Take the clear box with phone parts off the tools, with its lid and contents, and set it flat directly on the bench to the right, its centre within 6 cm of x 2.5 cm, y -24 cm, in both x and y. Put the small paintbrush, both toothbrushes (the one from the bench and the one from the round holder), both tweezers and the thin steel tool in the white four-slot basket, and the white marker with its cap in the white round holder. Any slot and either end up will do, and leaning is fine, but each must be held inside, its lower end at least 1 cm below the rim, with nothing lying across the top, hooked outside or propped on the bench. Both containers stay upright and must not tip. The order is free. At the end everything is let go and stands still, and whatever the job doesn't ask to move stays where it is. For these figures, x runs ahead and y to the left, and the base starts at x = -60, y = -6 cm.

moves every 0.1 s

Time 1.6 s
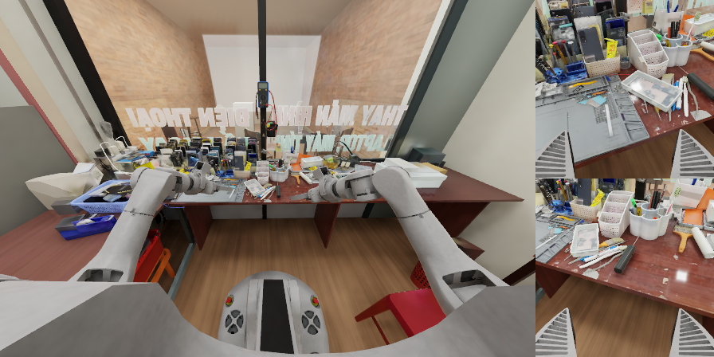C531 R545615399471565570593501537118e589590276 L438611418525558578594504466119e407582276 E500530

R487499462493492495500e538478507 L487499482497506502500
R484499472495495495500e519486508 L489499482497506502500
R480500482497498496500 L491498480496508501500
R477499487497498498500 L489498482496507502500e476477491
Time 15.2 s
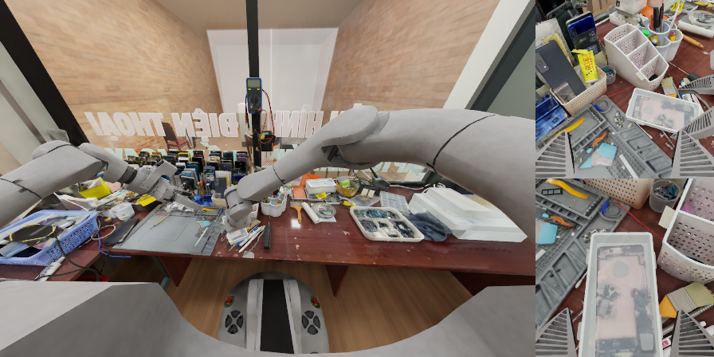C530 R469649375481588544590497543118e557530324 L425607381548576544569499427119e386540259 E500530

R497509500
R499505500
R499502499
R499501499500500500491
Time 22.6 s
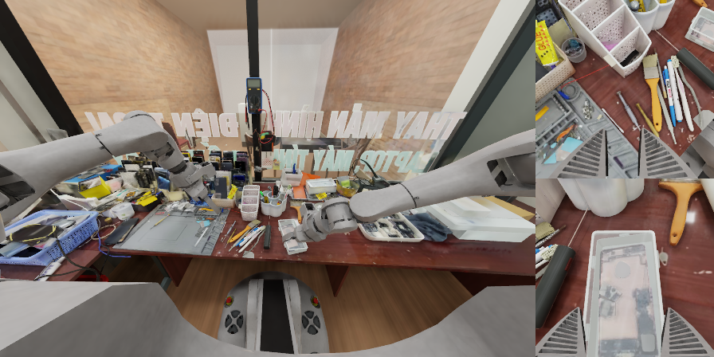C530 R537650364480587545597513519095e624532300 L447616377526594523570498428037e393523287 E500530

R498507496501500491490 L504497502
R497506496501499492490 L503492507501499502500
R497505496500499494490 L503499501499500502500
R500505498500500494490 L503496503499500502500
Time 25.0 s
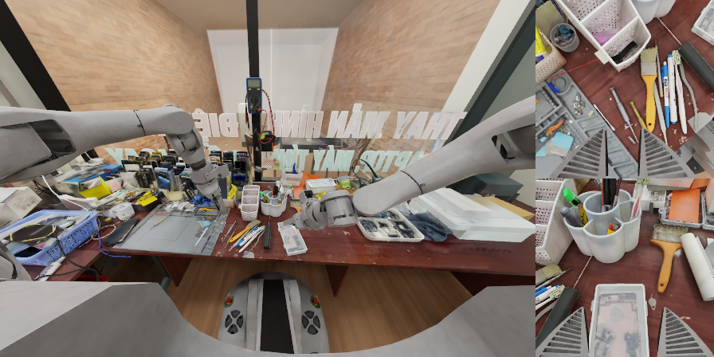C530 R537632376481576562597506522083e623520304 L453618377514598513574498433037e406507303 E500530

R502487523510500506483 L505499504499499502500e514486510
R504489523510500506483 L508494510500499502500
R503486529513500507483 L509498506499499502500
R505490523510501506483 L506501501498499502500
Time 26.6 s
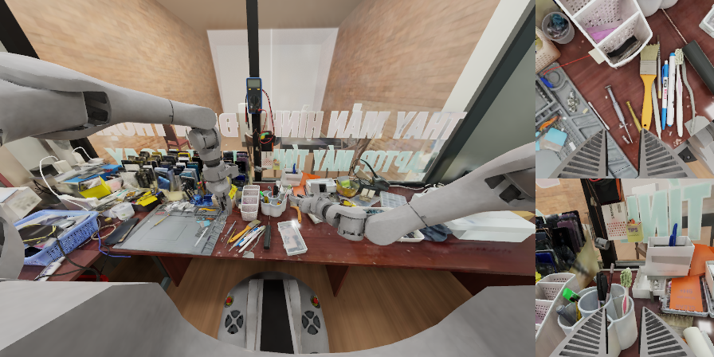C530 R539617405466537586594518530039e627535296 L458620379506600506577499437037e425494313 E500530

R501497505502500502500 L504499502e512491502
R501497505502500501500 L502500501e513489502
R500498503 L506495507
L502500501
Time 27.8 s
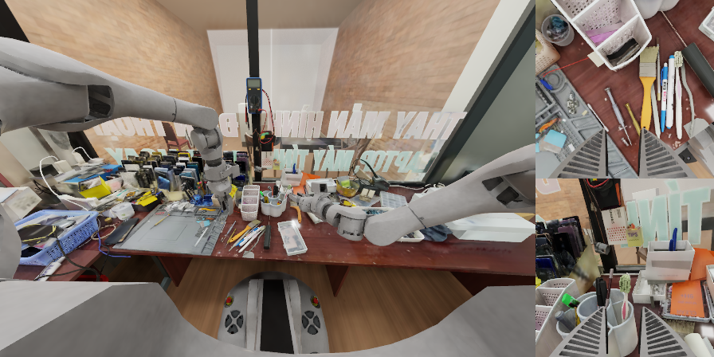C530 R539616407465534587594519530039e627537297 L459619379506600506578499437037e428491314 E500530

R493509518
R490514524500500501500
R488516527
R490515521
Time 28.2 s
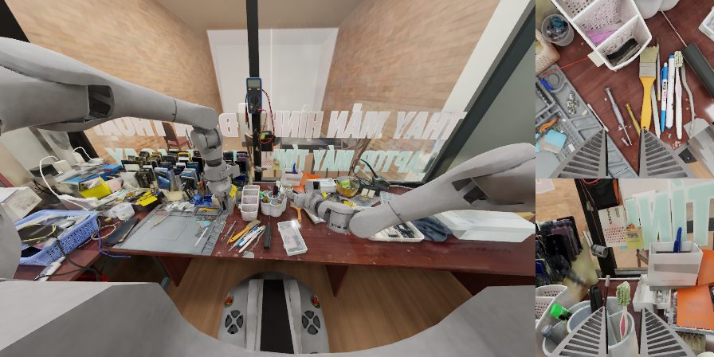C530 R536619418465533588593520530039e621541302 L459619379506600506578499437037e428491314 E500530

R490514518
R490514521
R493511515e490513504
R496509507e495510500
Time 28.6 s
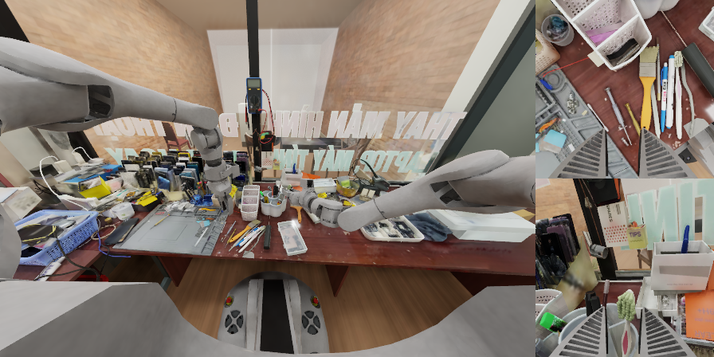C530 R532622426465532588593520530039e616545305 L459619379506600506578499437037e428491314 E500530

R500509500
R500505499
R500502499499500500495
R501502500499500500495
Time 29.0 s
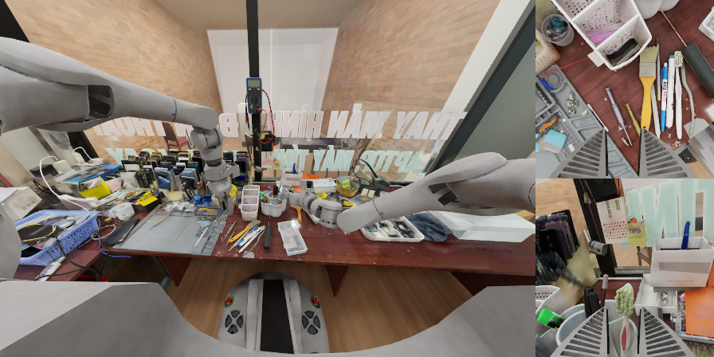C530 R532624426465533588593519530036e615546305 L459619379506600506578499437037e428491314 E500530

R501501500499500500490
R501500500500501500490
R500500500500501500490
R499500499500500500490
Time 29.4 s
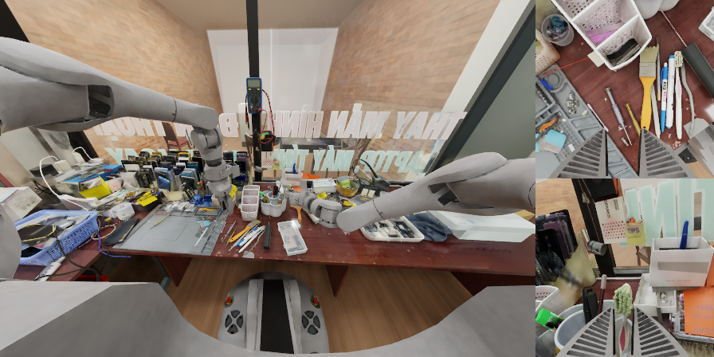C530 R532624426465533588594519530020e615546305 L459619379506600506578499437037e428491314 E500530

R499501499500500500490
R500501499500500500493
R500500500500500500494
R500500500500500500495
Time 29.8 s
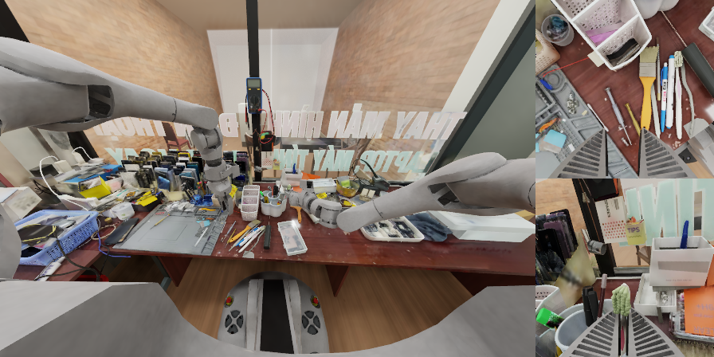C530 R532624426465534588593520530007e615546305 L459619379506600506578499437037e428491314 E500530

R500500500500500500495
R500500500500500500495
R500500500500500500495
R501496500500500500505
R502492500
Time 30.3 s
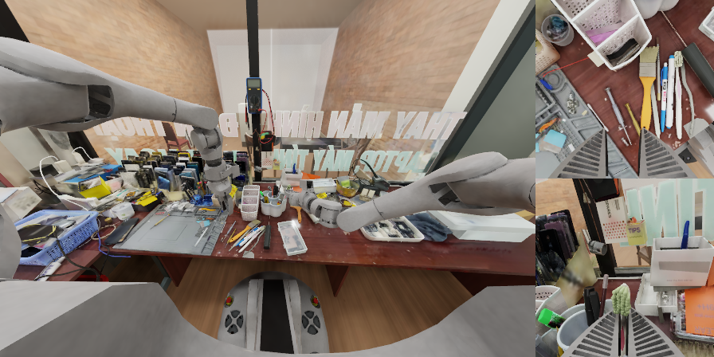C530 R532623425465533587593520530007e616545305 L459619379506600506578499437037e428491314 E500530

R506478500
R509468499
R512456501
R514450501
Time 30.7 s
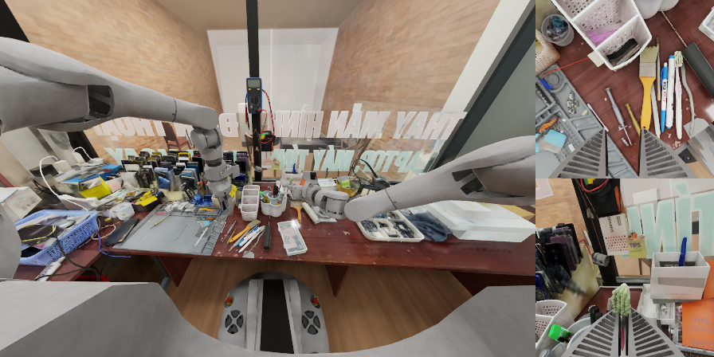C530 R534610424464534587593520530007e621538303 L459619379506600506578499437037e428491314 E500530

R513457502e518483484
R511468502e514491486
R509488499
R504495501
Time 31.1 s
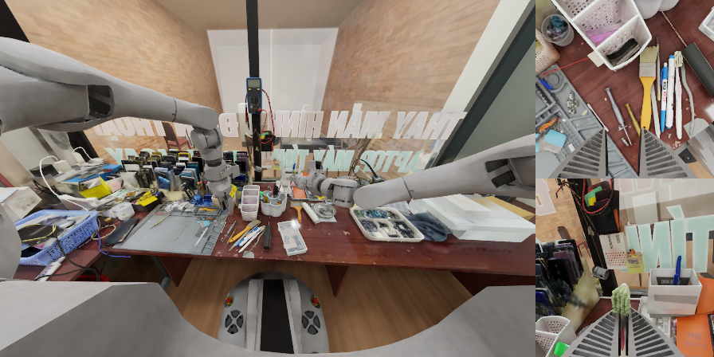C530 R537600424465534587593520530007e626533299 L459619379506600506578499437037e428491314 E500530

R502499501
R501499501
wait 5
R496494500499498499500
R491489500498497498500
R478478503496495496500
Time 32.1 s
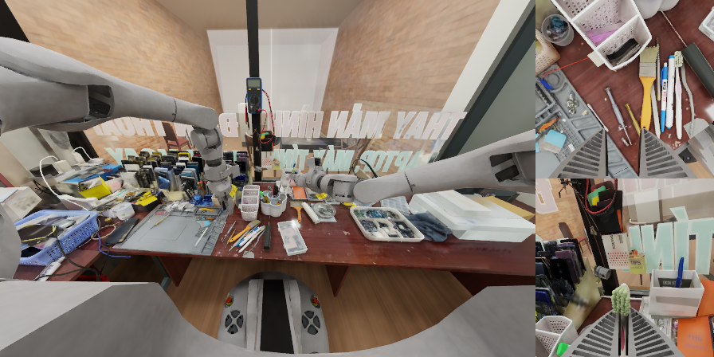C530 R535597425464537586593518531007e625530300 L459619379506600506578499437037e428491314 E500530

R468473505495493495500
R462476509497493496500
R465487513498496498500
R467494512498497498500e479500520
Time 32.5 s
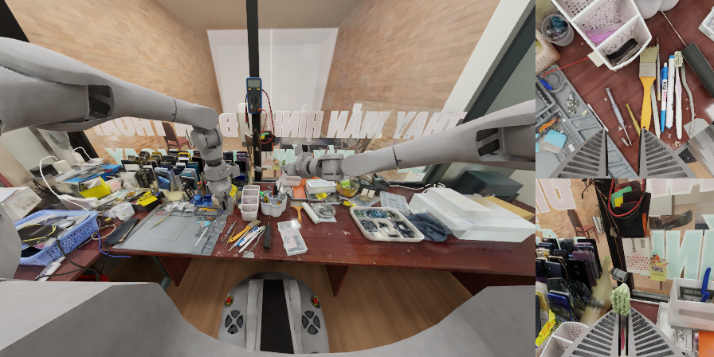C530 R523590428460542582592516536007e620524306 L459619379506600506578499437037e428491314 E500530

R467497512498498498500e478503520
R469505512497499499500
R467503512497499499500
R466502513
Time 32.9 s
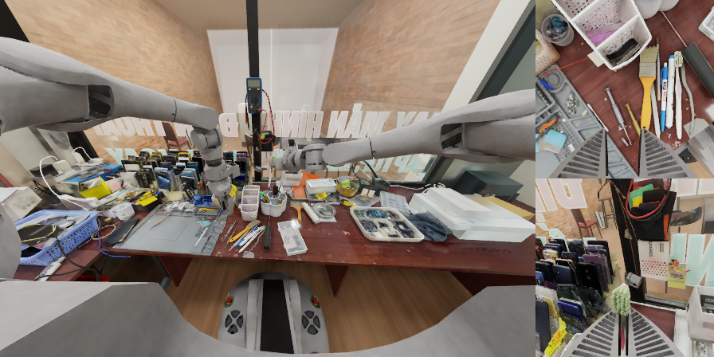C530 R509587435460545580591516538007e609524315 L459619379506600506578499437037e428491314 E500530

R465502515499499499500
R467504514
R467509513499499500500
R466515513e467519512
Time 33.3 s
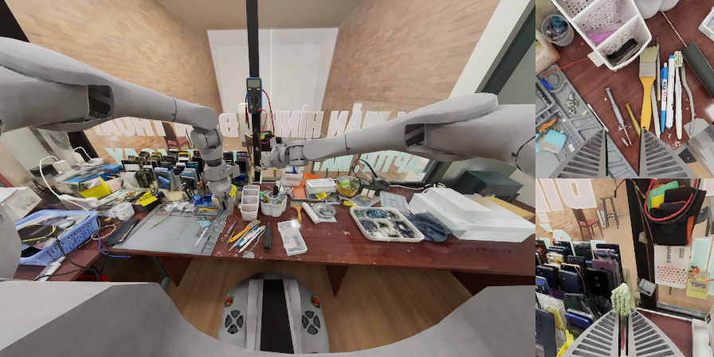C530 R496588441460546579591516538007e597526321 L459619379506600506578499437037e428491314 E500530

R476513507e477517507
R487526500
R491534499
R493526498
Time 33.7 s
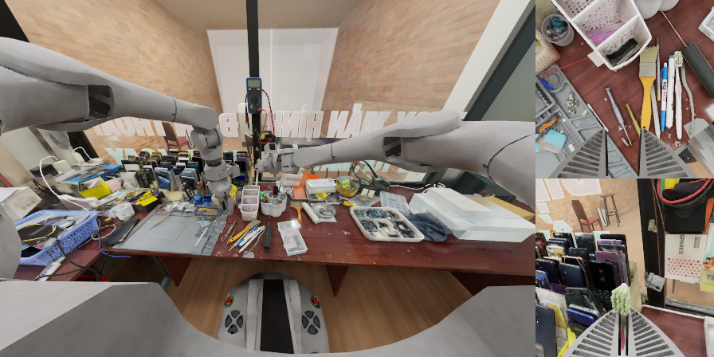C530 R491597443459546579591516538007e590533322 L459619379506600506578499437037e428491314 E500530

R495527496
R497532497
R497529496
R497526496e495521496
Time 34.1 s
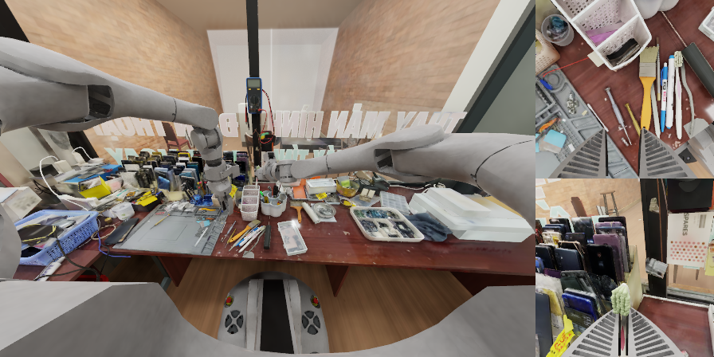C530 R489606442459546579591515538007e588539322 L459619379506600506578499437037e428491314 E500530

R497525497e495522495
R499529495
R497520497
R497515498
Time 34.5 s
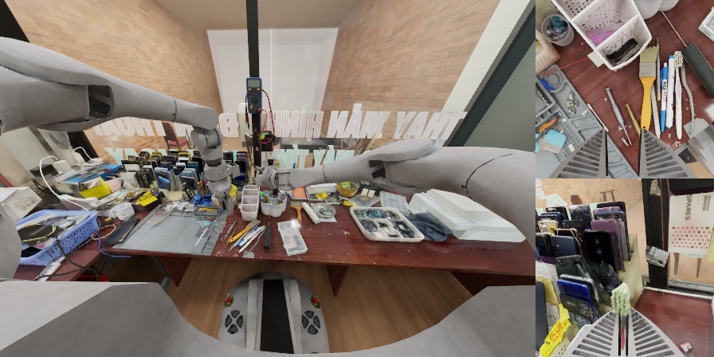C530 R489614441459546579591516538007e586545321 L459619379506600506578499437037e428491314 E500530

R498514498
R498512498
R499510498
R499509498
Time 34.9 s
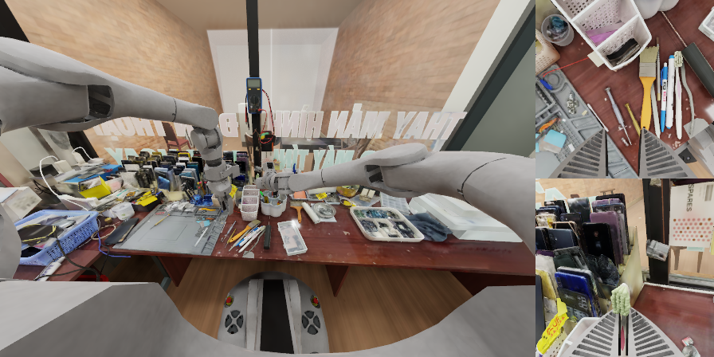C530 R489618441459546579591516538007e585548320 L459619379506600506578499437037e428491314 E500530

R499509498
R498506499
R498506499
R499507498
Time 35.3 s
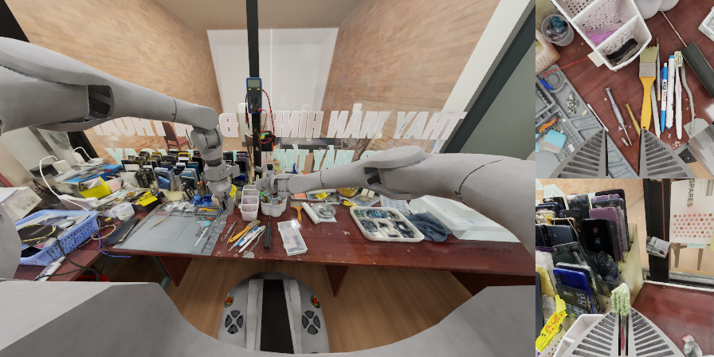C530 R489620440459546579591516538007e584549320 L459619379506600506578499437037e428491314 E500530

R499506498
R499503499
R499502499
hold
hold
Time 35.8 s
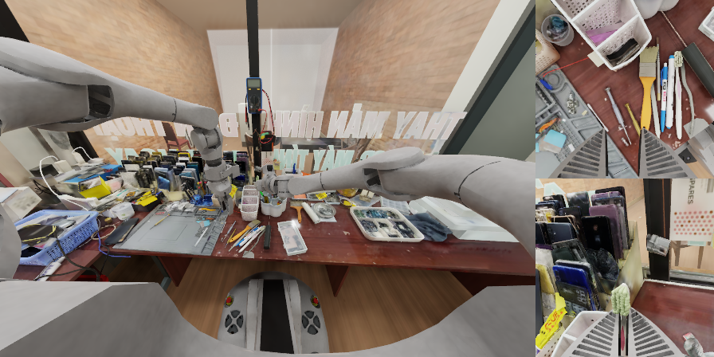C530 R488621440459546579591516538007e584549320 L459619379506600506578499437037e428491314 E500530

hold
hold
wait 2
R500500500500500500520
R500500500500500500520
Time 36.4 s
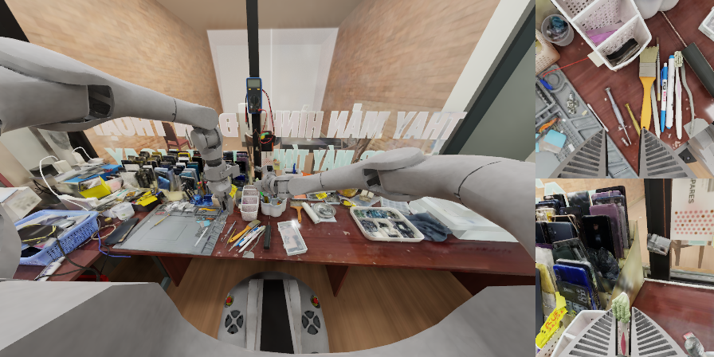C530 R488621440459546579591516538014e584550320 L459619379506600506578499437037e428491314 E500530

R500500500500500500512
hold
hold
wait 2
R503498493499498498500
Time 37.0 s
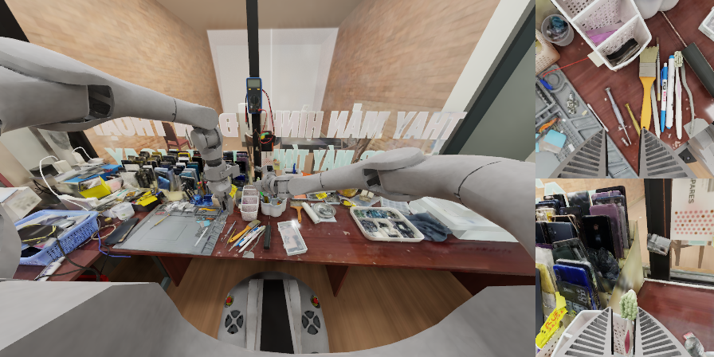C530 R488621439459547578591516539025e585549319 L459619379506600506578499437037e428491314 E500530

R507496486499497497500
R514492479499496495500
R518491473499496494500 Le510491500
R519489473499496494500 Le512489500
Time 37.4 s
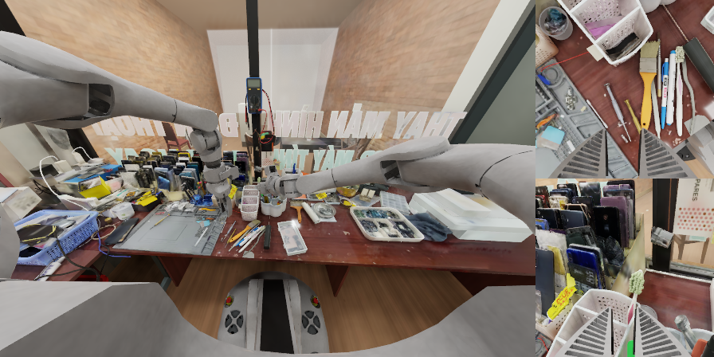C530 R493620429457551575589510544025e594542319 L458620379506600505578499437037e430490314 E500530

R518489473499495494500 L506496506
R519488472499495493500 L503504500
R520488472499496493500e528486489 L501508499500500500500
R513490484500498496500e518495491 L501506499
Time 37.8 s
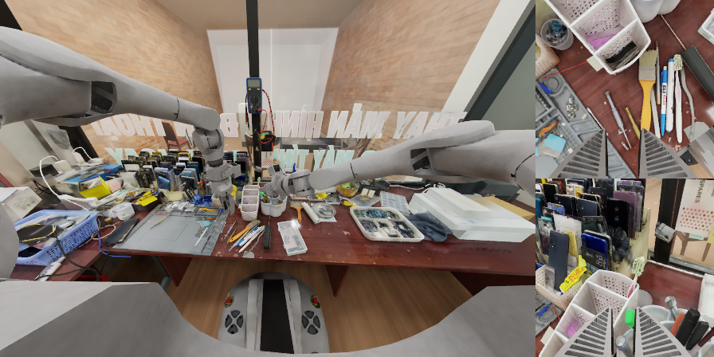C530 R499616418457556571586503550025e605535316 L460620380506600507577500436037e431489314 E500530

R520495486499498497500 L505511500501500498500
R527494482499497497500 L509516502502499497500e504501502
R528490484500498497500 L510517500502499498500e505501502
R531490490 L511514504503500498500
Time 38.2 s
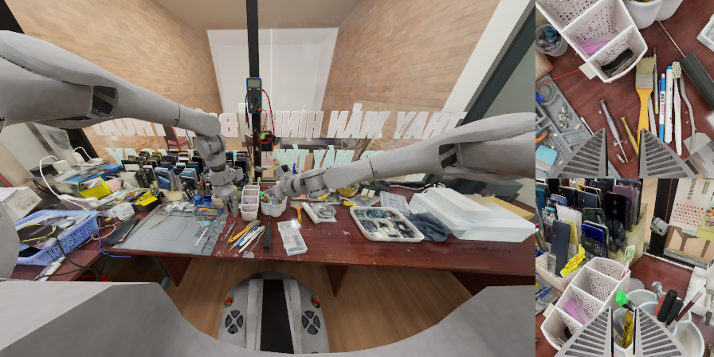C530 R509614412457558569585500553025e614532311 L465625382509599510577499437037e431490315 E500530

R535491495 L511517503502501497500
R538491497 L510520501502500497500
R524493498 L506514499
R524493498e516502483 L506514499501500499500
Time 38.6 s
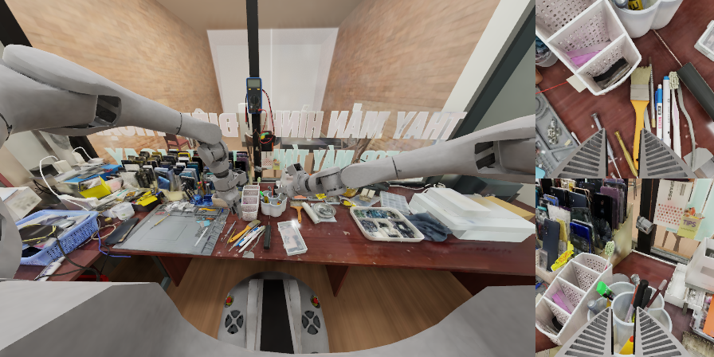C530 R520612411457558569585500553025e621529305 L469629383512598513577499436037e430493316 E500530

R531494496e520503477 L509516502502500498500
R539497495 L511519501502500497500
R525497497 L505514499
R525494498 L504514499501500499500
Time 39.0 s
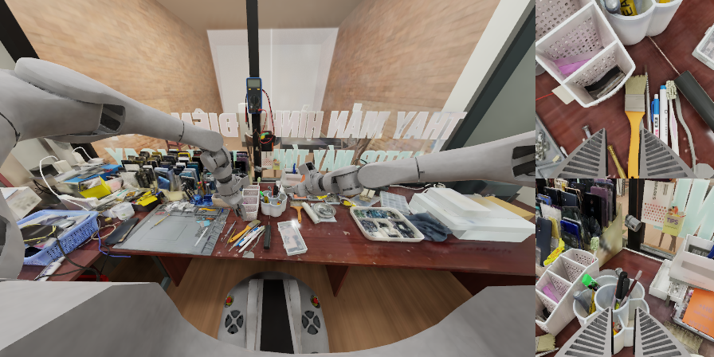C530 R531611409457558569585500553025e628530297 L473634385516597516577498436037e430496317 E500530

R531493495 L508517502502500499500
R538492496 L510520501503500498500
R524493499 L506514499e498509502
R521494499 L504512498501500499500
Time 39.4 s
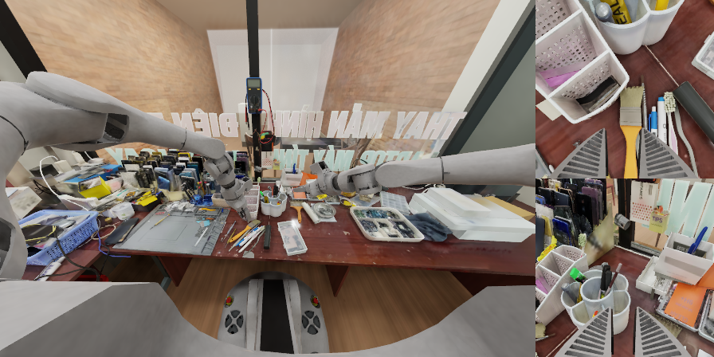C530 R543609408457558569585500553025e633529288 L478638387518596521576499436037e429500318 E500530

R522495497 L502515498500500499500
R523495497 L504515498500500499500
R519495498 L504511499501500499500
R515496498 L502509500
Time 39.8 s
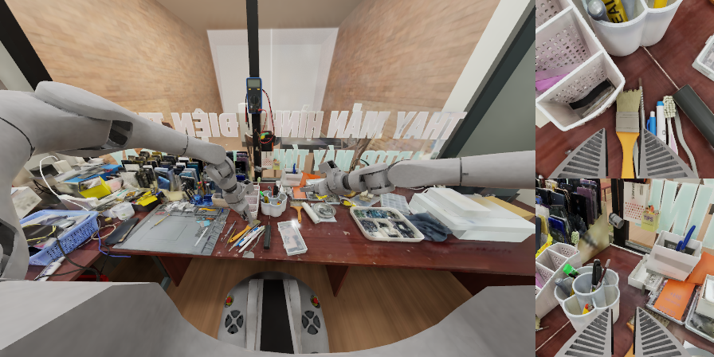C530 R551607407457558569585500553025e636529282 L480642387520595522576499435037e429503319 E500530

R511497499 L501509498
R509497499 L500508499500500499500
R508498499 L500507499
R508498499 L499506498
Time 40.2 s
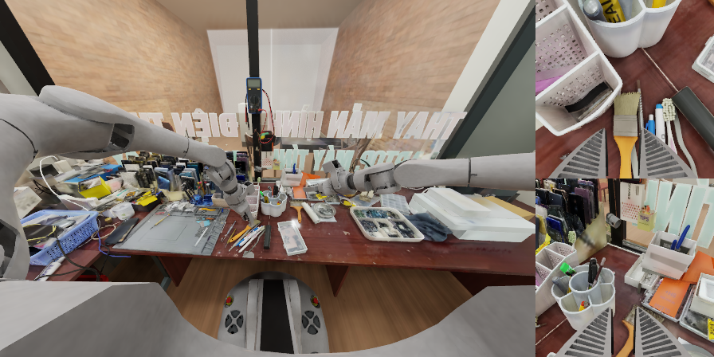C530 R555607406457558569585500553025e637529279 L481644388521595523576499435037e429505319 E500530

R508498499 L499506498
R508498500 L500506499501500500500
R508498500 L501506499
R506499500 L499506497
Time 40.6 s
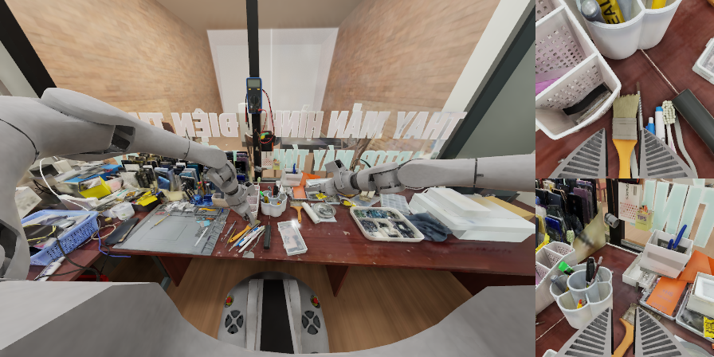C530 R557606406457558569585500553025e637530278 L482645388521595524576499435037e429505319 E500530

R503499500 L498504497
L497504497
L497504497
L497504498
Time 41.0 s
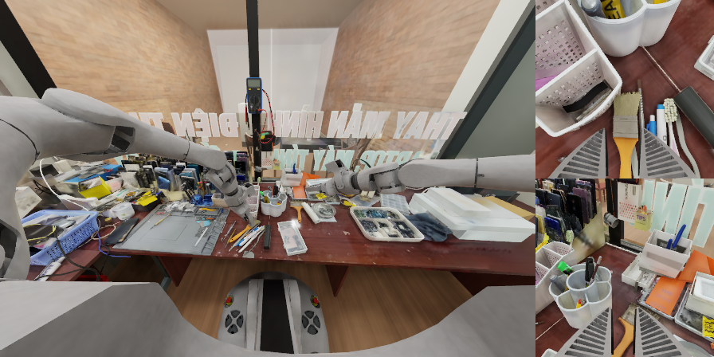C530 R557606406457558569585500553025e638530278 L481646388521595524576499435037e429506319 E500530

L500501498
hold
hold
hold
